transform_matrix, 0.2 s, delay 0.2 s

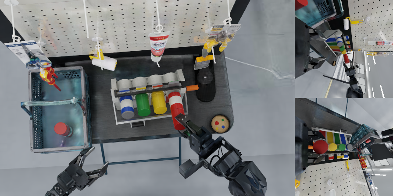R 508 -111 235, 70 61 -37, 43 6 90, 44. L 405 162 211, 66 -72 -24, -74 -68 0, 63. Camera 280 4 1603, 22 -1 -97, -4 -100 0
right matrix: -0.571 0.431 0.698 0.508 0.789 0.056 0.611 -0.111 0.225 0.900 -0.372 0.235; gripper: 0.044
left matrix: 0.163 -0.737 0.656 0.405 -0.171 -0.676 -0.717 0.162 0.972 0.004 -0.236 0.211; gripper: 0.063

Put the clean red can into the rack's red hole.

right matrix: -0.572 0.431 0.698 0.519 0.788 0.054 0.613 -0.109 0.226 0.901 -0.371 0.229; gripper: 0.000
left matrix: 0.163 -0.737 0.656 0.405 -0.171 -0.676 -0.717 0.162 0.972 0.005 -0.236 0.211; gripper: 0.064
